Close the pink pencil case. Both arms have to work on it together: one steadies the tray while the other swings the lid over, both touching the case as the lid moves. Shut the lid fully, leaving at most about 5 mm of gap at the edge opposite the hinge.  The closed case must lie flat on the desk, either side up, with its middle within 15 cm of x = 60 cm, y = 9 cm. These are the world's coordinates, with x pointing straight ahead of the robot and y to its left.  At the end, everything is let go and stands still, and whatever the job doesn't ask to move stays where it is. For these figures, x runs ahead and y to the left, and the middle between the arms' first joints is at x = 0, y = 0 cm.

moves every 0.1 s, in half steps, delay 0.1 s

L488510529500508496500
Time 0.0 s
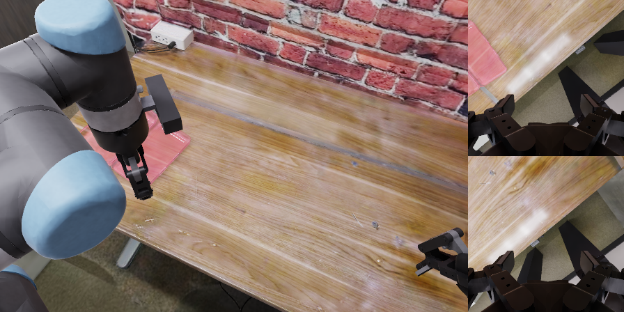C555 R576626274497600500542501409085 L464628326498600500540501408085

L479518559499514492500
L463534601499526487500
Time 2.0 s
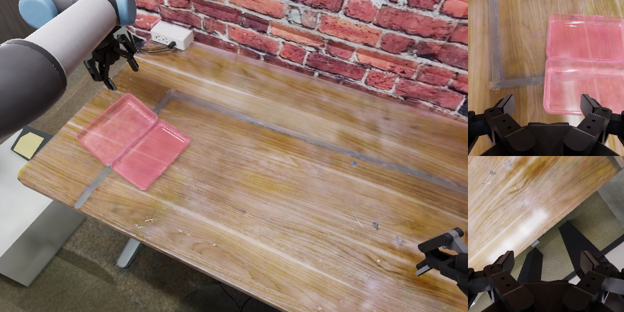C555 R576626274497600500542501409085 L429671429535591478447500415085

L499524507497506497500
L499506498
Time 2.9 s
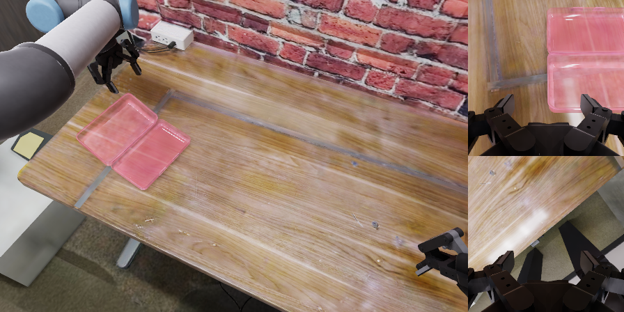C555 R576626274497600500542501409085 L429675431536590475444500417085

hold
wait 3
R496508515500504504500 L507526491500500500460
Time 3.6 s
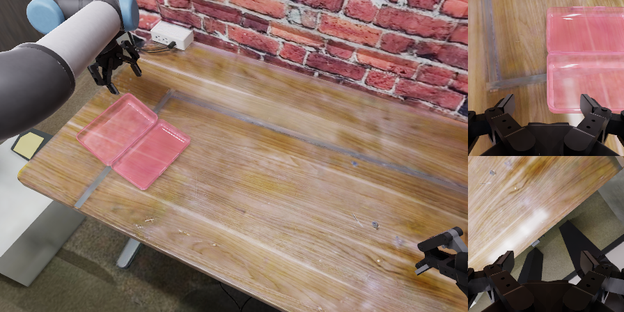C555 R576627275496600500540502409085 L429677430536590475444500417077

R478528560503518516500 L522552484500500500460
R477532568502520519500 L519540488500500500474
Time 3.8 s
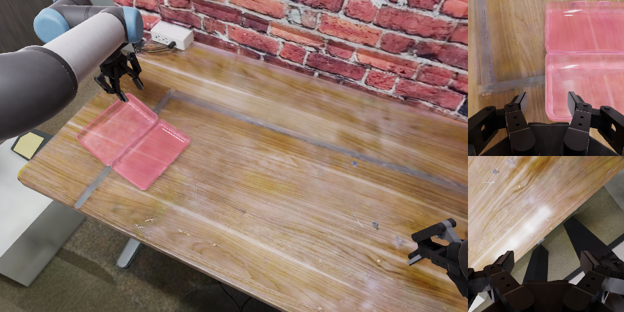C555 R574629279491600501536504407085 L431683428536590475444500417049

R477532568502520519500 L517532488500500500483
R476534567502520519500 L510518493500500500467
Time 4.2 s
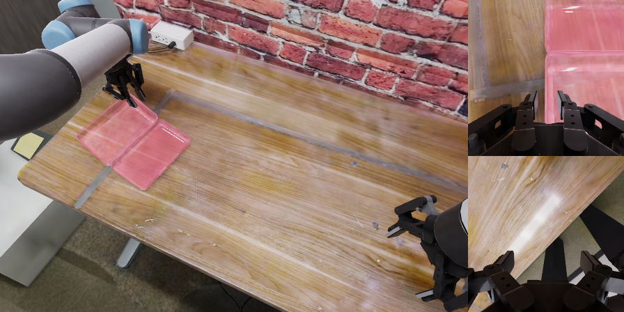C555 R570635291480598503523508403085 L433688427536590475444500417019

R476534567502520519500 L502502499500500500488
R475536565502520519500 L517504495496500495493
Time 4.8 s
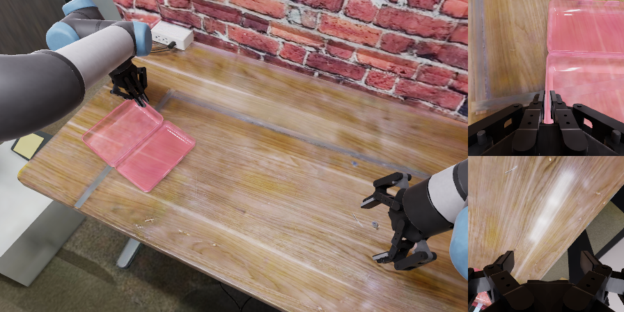C555 R564645308465593510502511401085 L440688425541587472444500417007

R477542562502520519500 L590518471485502480493
R476544560502522519500 L591520468484500478493
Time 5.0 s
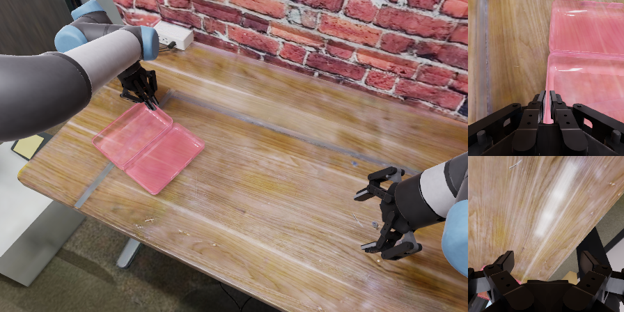C555 R561649315459590513494512401085 L449689422548582467443500418007

R473546559502520519500 L591520468484500478493
R472548557500520520500 L593518467486500482493
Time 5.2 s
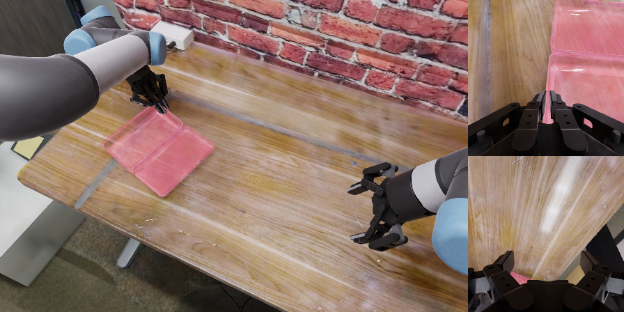C555 R560652319456588516488512401085 L455690420552578465444500417007

R474550557500520520500 L593516467489500485493
R475552554500520520500 L593512467495500493493
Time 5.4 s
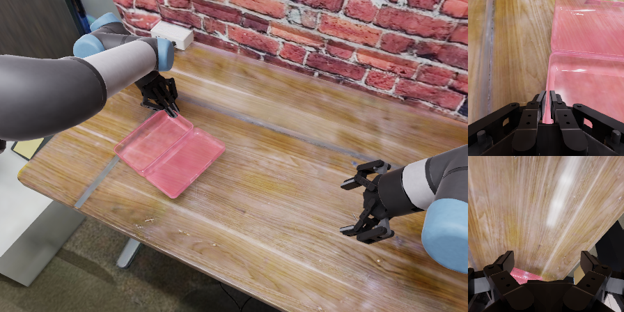C555 R557657326451585520480511403085 L465692416557573461444500417007

R474554552502520519500 L593508467
R474556550502520519500 L593502469
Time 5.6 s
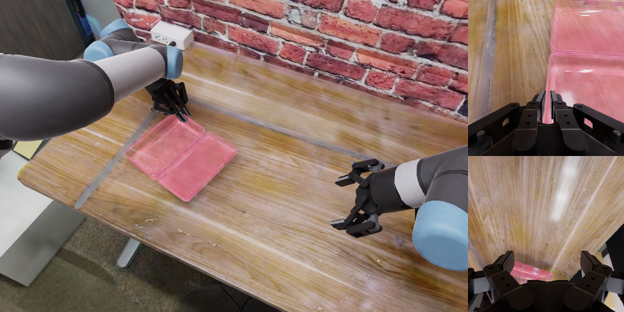C555 R556661329448583523475511404085 L471693414558571461444500417008

R473558549502520519500 L593500467
R473560544500520520500 L593500467
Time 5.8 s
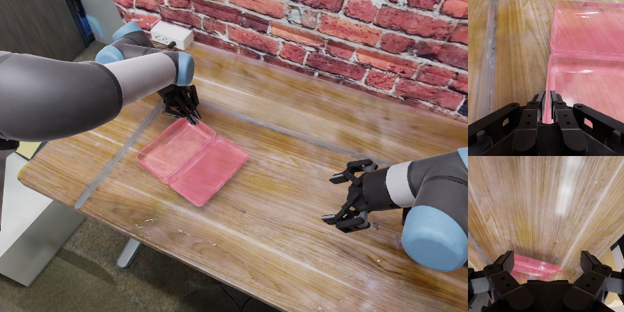C555 R554666334445579527468510406085 L479693412558572461444500417008

R500500500500500500500 L500500500
R500500500500500500500 L500500500
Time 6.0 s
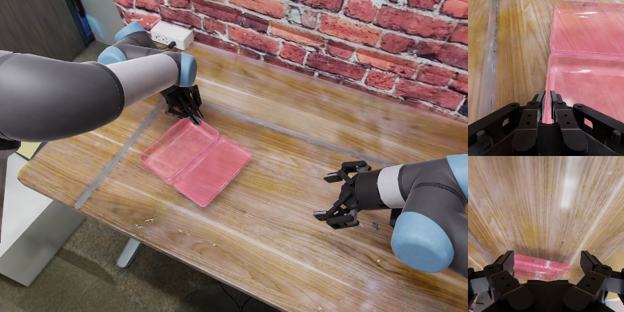C555 R552670337443577530462508408085 L483693410558572461444500417008

R503488497 L447496523
R492516512500506504500 L486500508
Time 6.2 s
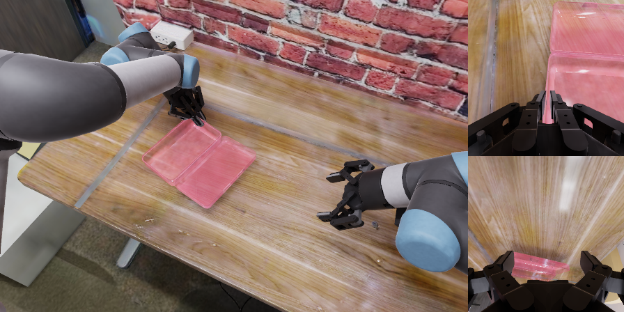C555 R552668336444578529464509407085 L480692411558571461444500417008

hold
hold
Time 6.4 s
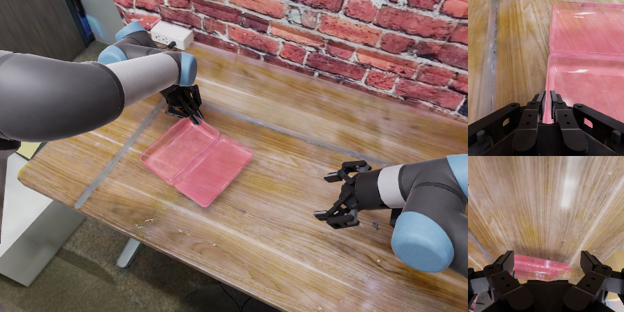C555 R552669337444577530463508407085 L480692412558571461444500417008

hold
hold
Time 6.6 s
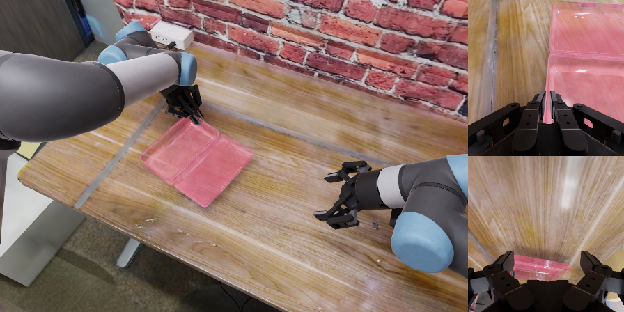C555 R552669337444577530463508408085 L480692412558572461444500417008

R494508502502504504500 L515498494
R490518507501508506500 L530496489
R483530512500514511500 L556494478
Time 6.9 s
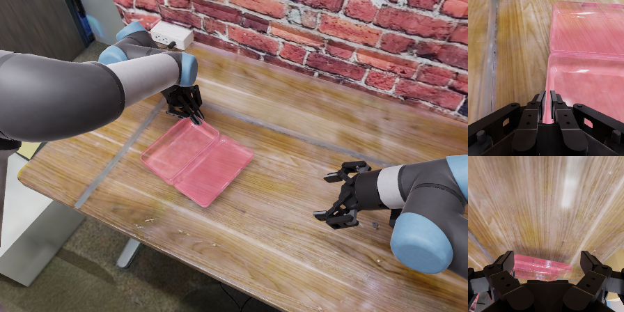C555 R552670337443576531462508408085 L481692411558572461444500417008

R479538513500516511500 L571494474
R478544514501518513500 L581494470
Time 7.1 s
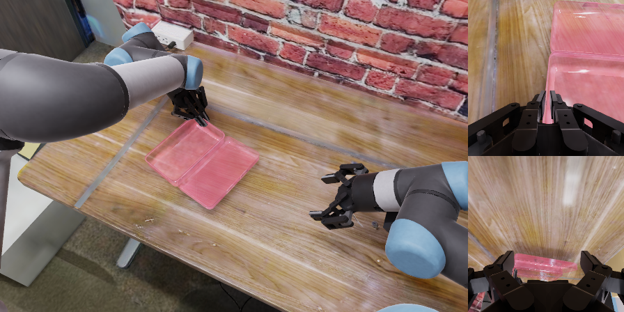C555 R550672339443575533457507410085 L486692410557572460443500418008

R479546511501518513500 L581494470
R481546512500518515500 L580496468
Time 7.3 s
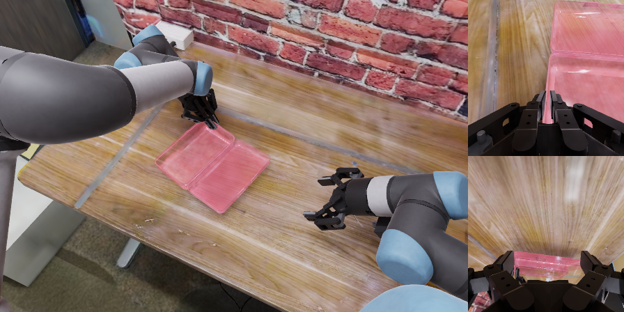C555 R548676340442573537452507412085 L493692407557572460443500418008

R482546510500518515500 L580496468
R483548512502518514500 L580498468
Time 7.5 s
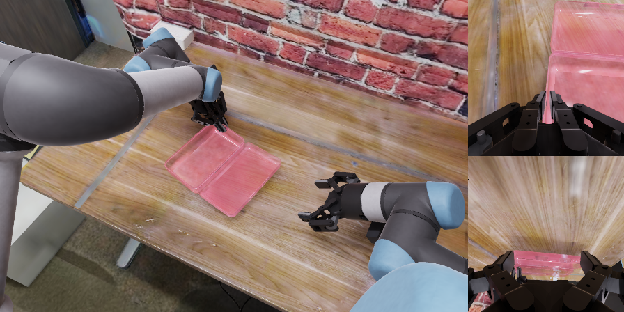C555 R547680341441570541447505415085 L500692404557572461443500418008

R484548509502520514500 L581498470
R486540508500516511500 L565498474
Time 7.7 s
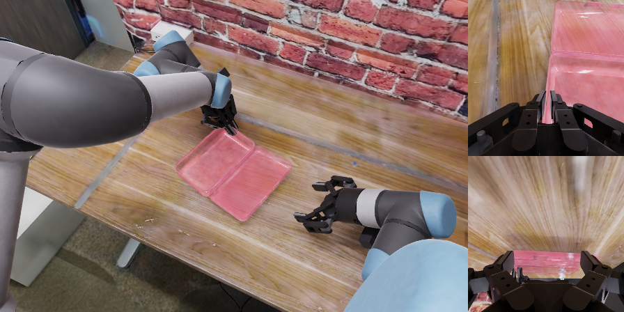C555 R546684342441567545442503419085 L507692402557572461443500418008

R490532507499512509500 L550498481
R494518502500506504500 L524498490
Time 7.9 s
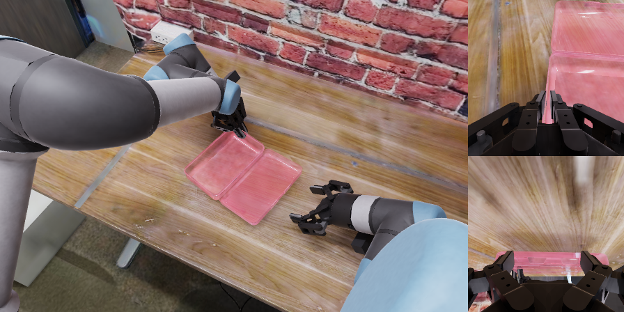C555 R544687343441565548438501422085 L512693400557572461443500418008

R497510499 L512496493
L501496497
